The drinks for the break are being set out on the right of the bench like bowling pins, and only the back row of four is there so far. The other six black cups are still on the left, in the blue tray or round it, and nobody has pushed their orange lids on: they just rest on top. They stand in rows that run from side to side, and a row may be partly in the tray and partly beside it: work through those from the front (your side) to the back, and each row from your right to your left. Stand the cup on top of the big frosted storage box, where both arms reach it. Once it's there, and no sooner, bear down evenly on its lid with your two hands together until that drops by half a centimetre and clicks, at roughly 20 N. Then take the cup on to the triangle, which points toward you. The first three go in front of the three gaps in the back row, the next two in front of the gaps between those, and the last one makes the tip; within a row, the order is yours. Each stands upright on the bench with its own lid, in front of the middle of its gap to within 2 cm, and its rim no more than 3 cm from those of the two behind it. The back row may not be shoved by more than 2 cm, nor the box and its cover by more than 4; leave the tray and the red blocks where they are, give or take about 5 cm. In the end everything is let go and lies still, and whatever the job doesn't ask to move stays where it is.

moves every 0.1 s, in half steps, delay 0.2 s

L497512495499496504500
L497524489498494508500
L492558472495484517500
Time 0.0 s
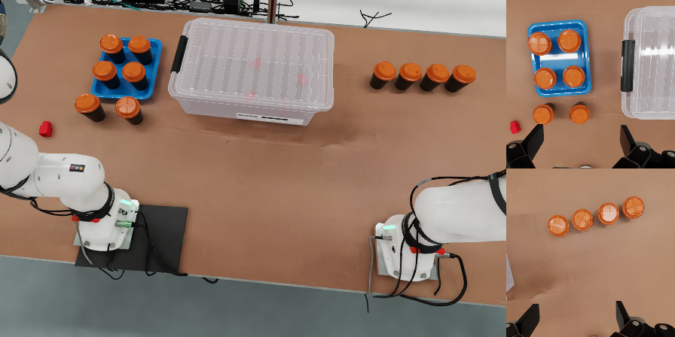C568 R667630416500600496597499475089e642591308 L398637444500600501599501487089e378590328

L486588458494474527500
L481626438490466539500
L476650422489460545500
L471662410487458548500
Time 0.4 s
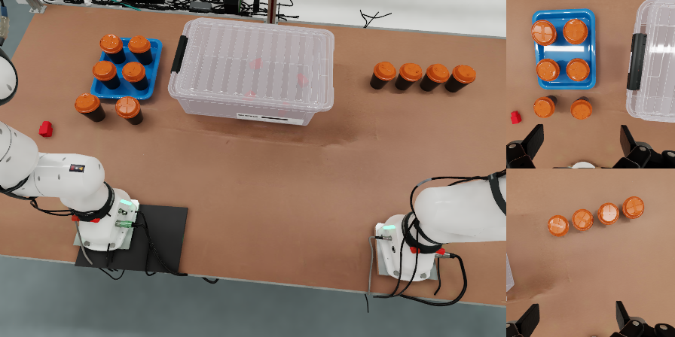C568 R667630416500600496597499475089e642591308 L397646441493600496600507495089e379590328

L466664404487458550500
L463660403493462552500
L462658405496464553500
L462656405503468557500
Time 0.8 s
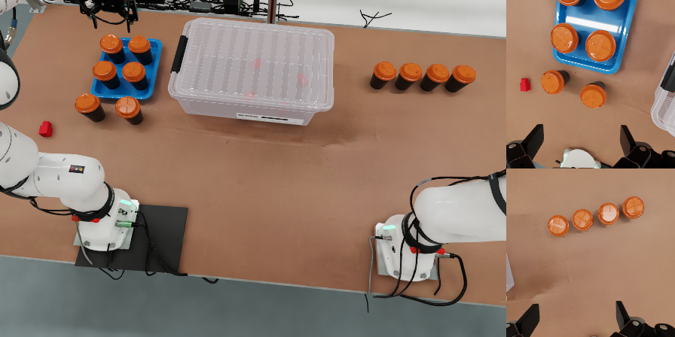C568 R667630416500600496597499475089e642591308 L394671429472594482594531514089e380590328

L460656404509470561500
L463646407517474562500
L467636410521478561500
L476616422538484553500
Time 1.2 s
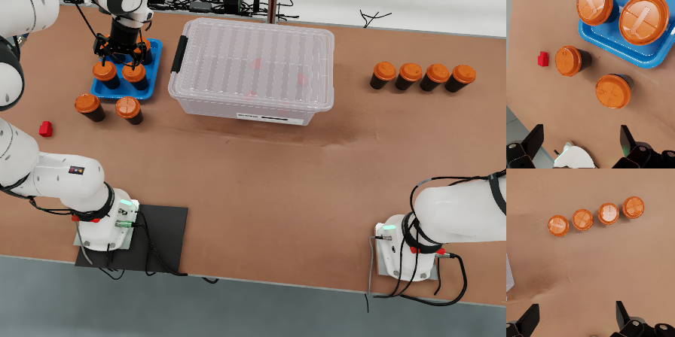C568 R667630416500600496597499475089e642591308 L389695413450583474577556530089e383590330

L485600433553490547500
L495578446567496533500
L501560454577500523500
L506534466579502509500
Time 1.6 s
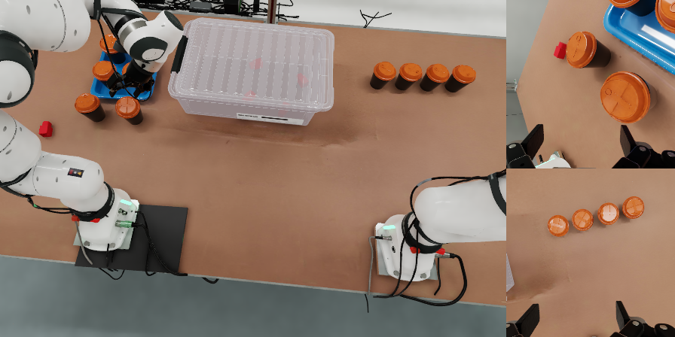C568 R667630416500600496597499475089e642591308 L387715401432570481556567549089e385592334

L506512473578504498500
L507490483572504490500
L505476491569506485500
L506470495567508485500
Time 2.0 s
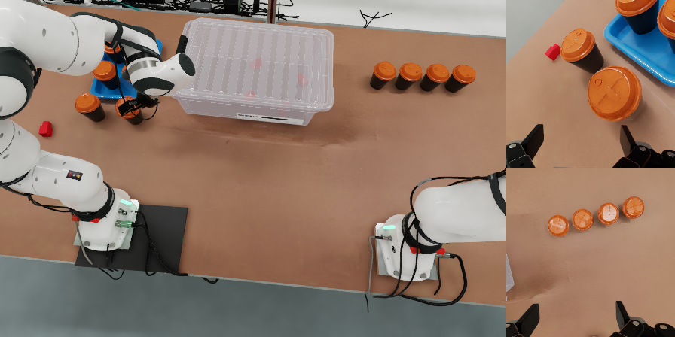C568 R667630416500600496597499475089e642591308 L391725395428569505551549571089e387591329

L507470498565508486500
L509486497561510491500
L513502500556512494500
L512540502543510496500
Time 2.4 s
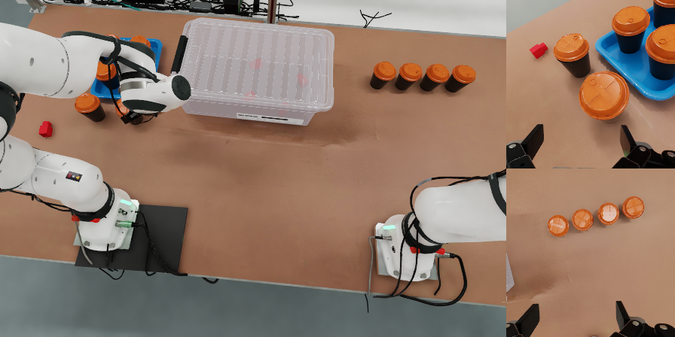C568 R667630416500600496597499475089e642591308 L394724394433569527555521581089e386589316

L511572505532508497500
L508596507518504497500
L508616509
L506604508
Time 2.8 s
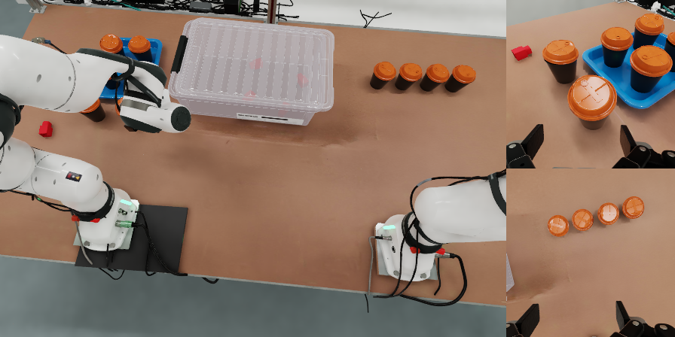C568 R667630416500600496597499475089e642591308 L396728395436561547560501580089e387589316

L506580514
L507548517
L502522520
L501504519
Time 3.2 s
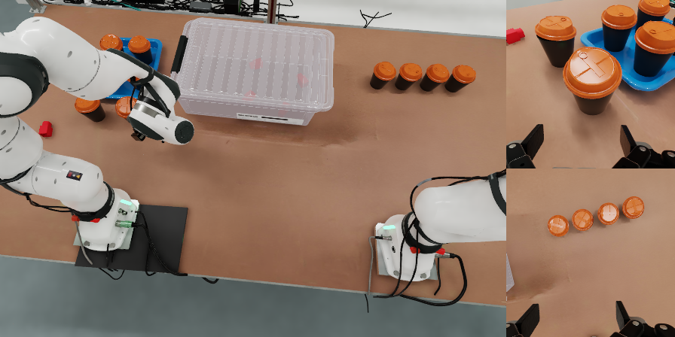C568 R667630416500600496597499475089e642591308 L397742394437562547560500580089e391593334

L497496518
L495494517
L493494515
L495496511
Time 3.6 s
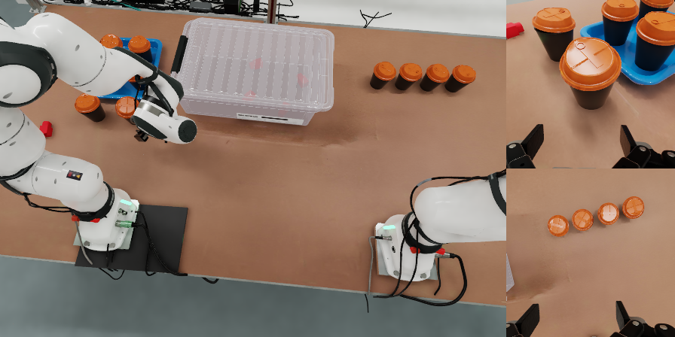C568 R667630416500600496597499475089e642591308 L398744394437563546559501581089e392595339

L496498507
L499498504
hold
hold
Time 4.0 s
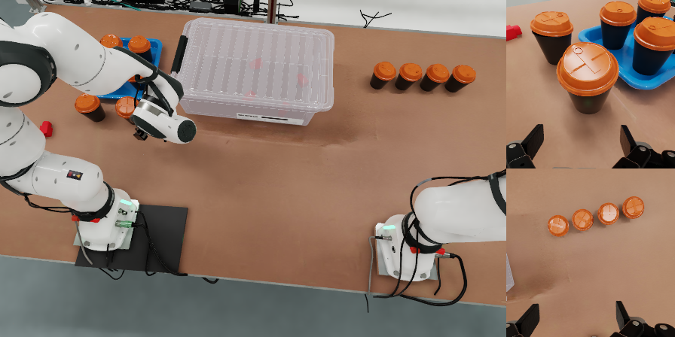C568 R667630416500600496597499475089e642591308 L397743396437562547559499580089e392595340

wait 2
L494504506
L486506512
L473512521
L462518528
L458524529
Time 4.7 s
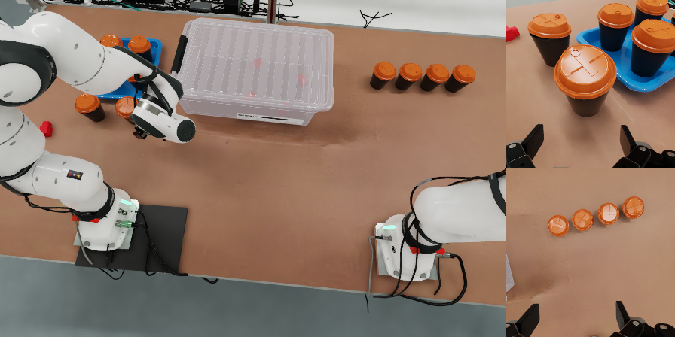C568 R667630416500600496597499475089e642591308 L397743398437561548560499580089e391595340

L458528529
L468528522495498496500
L481526515495498496500
L494520506495498494500
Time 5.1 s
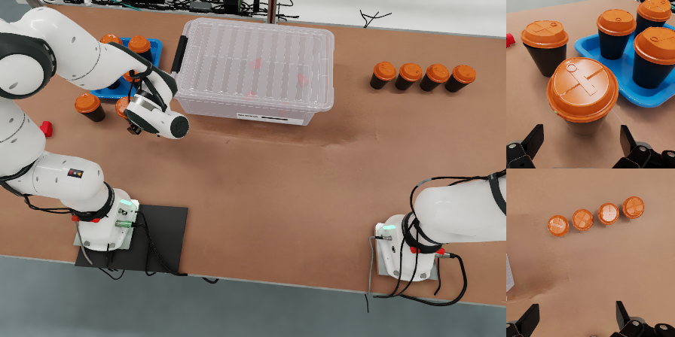C568 R667630416500600496597499475089e642591308 L389744403436560549560499580089e390595343

L502516501
L507512498
L505510497
L505510497
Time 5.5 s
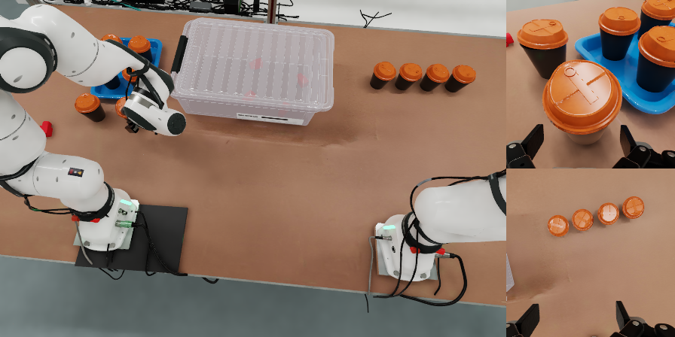C568 R667630416500600496597499475089e642591308 L387746405436560547559500581089e389596345

L505510497
L497512503
L487510509
L479512515
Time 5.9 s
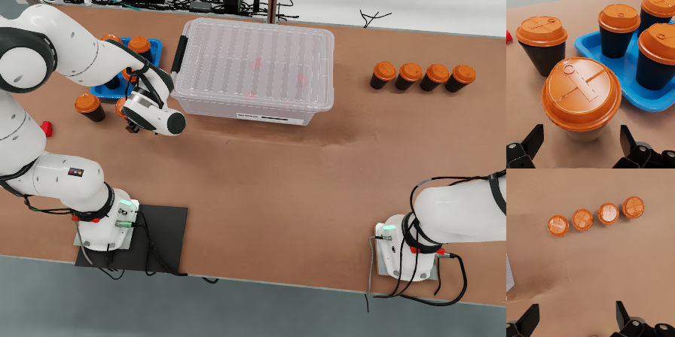C568 R667630416500600496597499475089e642591308 L388746405437561547559500580089e388596346

L474514517
L474514517
L476514516
L486512511
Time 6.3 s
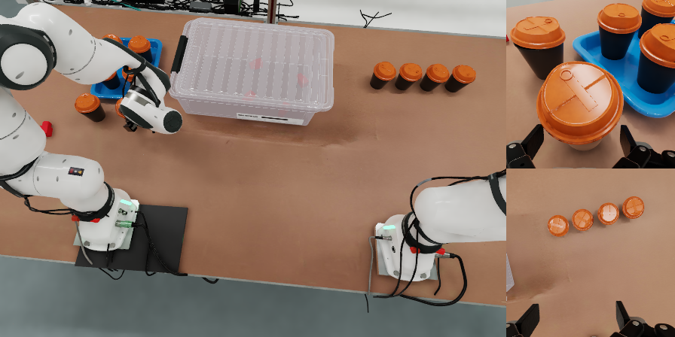C568 R667631416500600496597499475089e642591308 L384747407437562547560500580089e387597347

L494508506
L499506504500500500492
L501504502502500501492
L502502501502500501488
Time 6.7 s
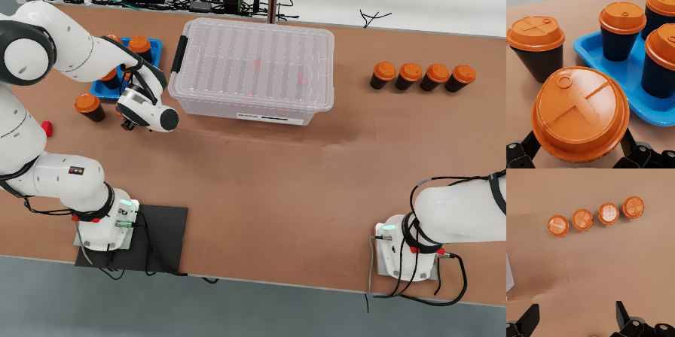C568 R667631416500600496597499475089e642591308 L382749409437562547560500580089e386597349

L499502502502500501495
L499500502502500501491
hold
L499500502502498501478
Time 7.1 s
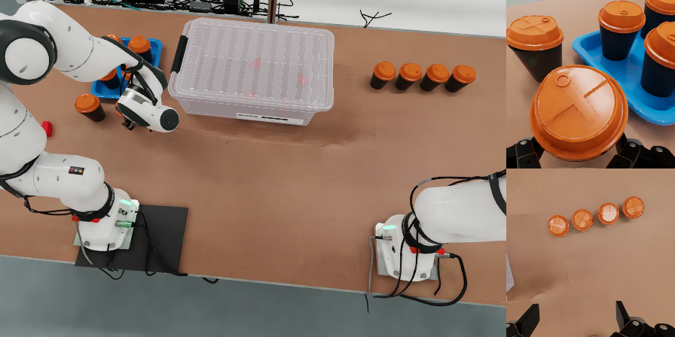C568 R667631416500600496597499475089e642591308 L382749409437562547560501580076e386598349

L499500502502498501481
L500488500502498501460
L500474500502498501460
L500448500502498501460
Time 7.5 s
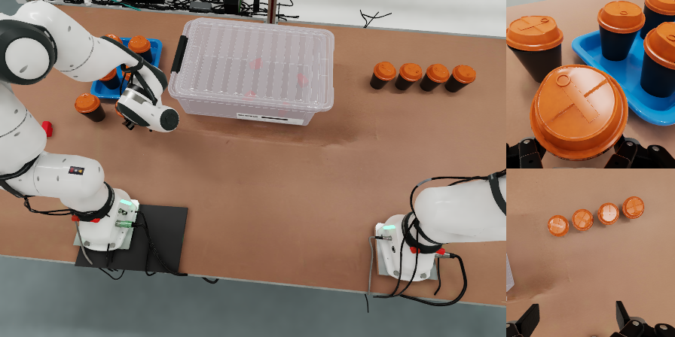C568 R667631416500600496597499475089e642591308 L382749409437562547560501580072e386598349

L499420498
L497414495
L498414491
L496432484
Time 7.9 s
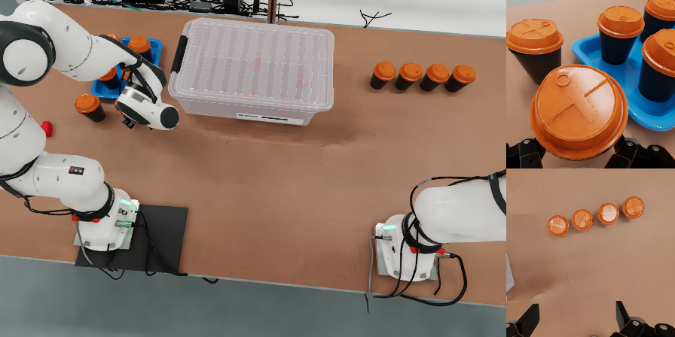C568 R667631416500600496597499475089e642591308 L382746410437562547558499581072e386597347

L494452477
L495468474495504503490
L495478474493502502490
L497478482
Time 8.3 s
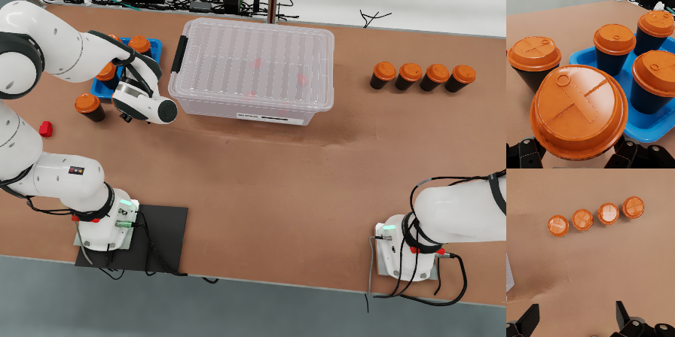C568 R667631416500600496597499475089e642591308 L382739412437561548559497581072e385593339

L497476495
L499480504
L498486506
L499496504
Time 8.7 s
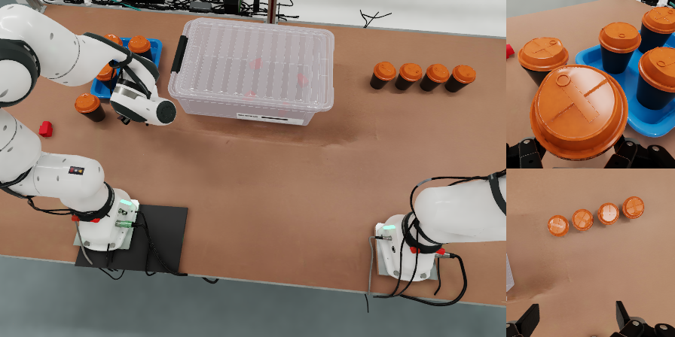C568 R667631416500600496597499475089e642591308 L382738409437562546559500581072e385592335

hold
L500506500
L500508500
L502506501
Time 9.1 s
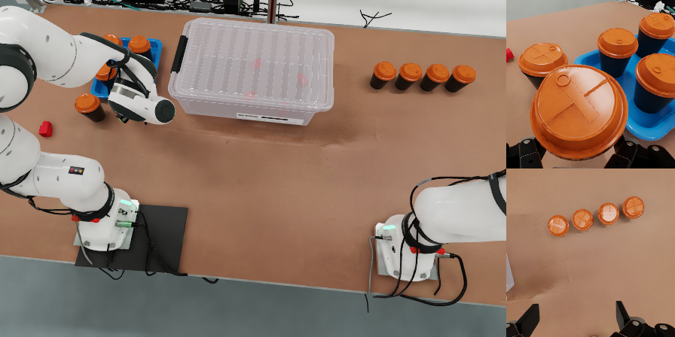C568 R667631416500600496597499475089e642591308 L381736409437561547560500580072e385591332

L502506501
L502506501
L502506501
L502506501
L502506501
L502490501
L502476501
L503430503
L504382507
L516334515506508500490
L528302519510514501490
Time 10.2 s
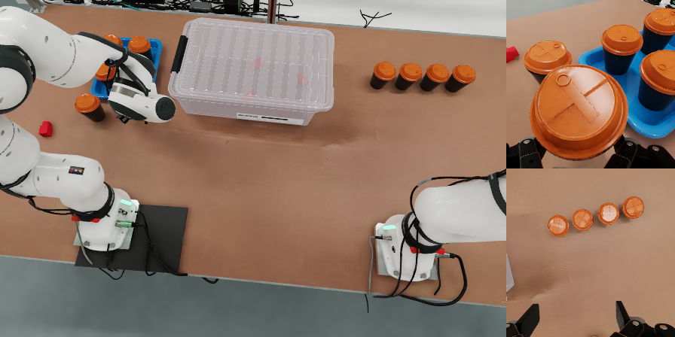C568 R667631416500600496597499475089e642591308 L382735407436563543558503582072e385591328

L557300517513524500490
L580314512513530500490
L615354512511538499490
L639390517508542500490
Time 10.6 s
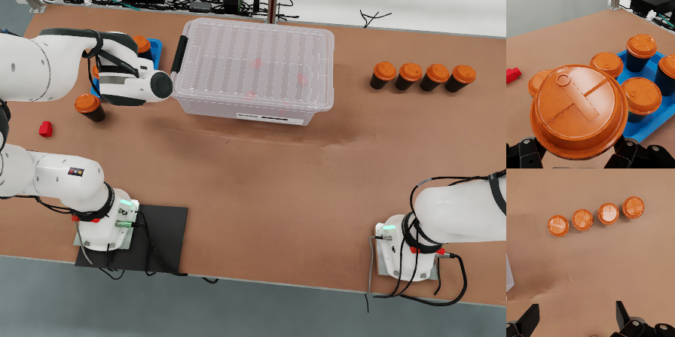C568 R667631416500600496597499475089e642591308 L388711412439564546562503578072e383589306

L663434526504546499490
L682466534502548501490
L690486541500548500490
L699500548499550502490
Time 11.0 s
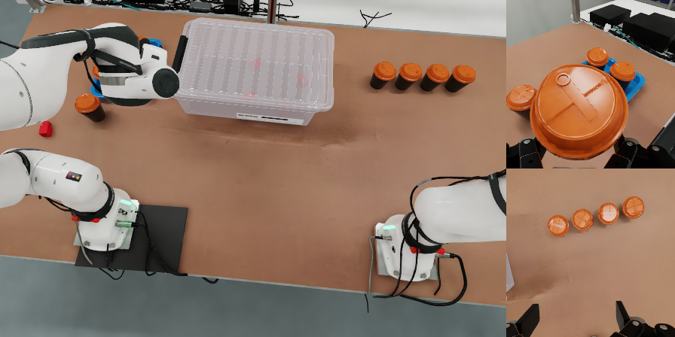C568 R667631416500600496597499475089e642591308 L408694414451561562578499563072e380591293

L703506555499552502490
L706508558498552501490
L707508561498552499490
L707506561500552500490
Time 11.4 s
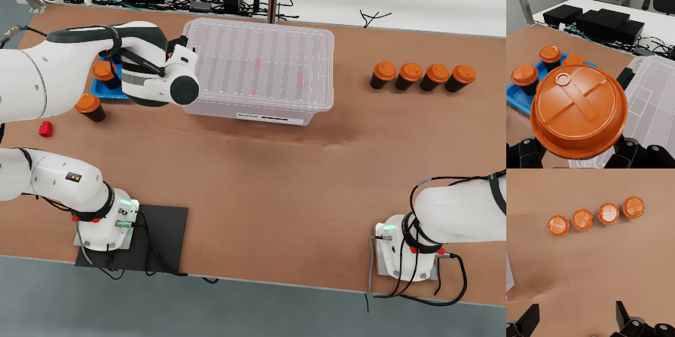C568 R667631416500600496597499475089e642591308 L436693418468561572591500541072e384590301

L707506561500552500490
L710506559500552500490
L712506558500552500490
L715506557500552500490
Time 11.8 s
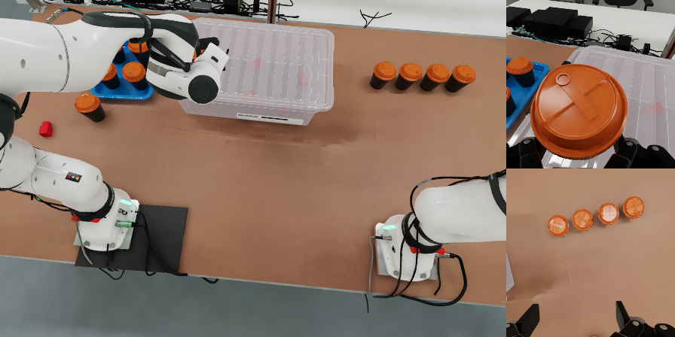C568 R667631416500600496597499475089e642591308 L465693424488562578599500515072e389590317

L715508557502554501490
L715510557502554501490
L705512554502550499490
L696512551502548499490
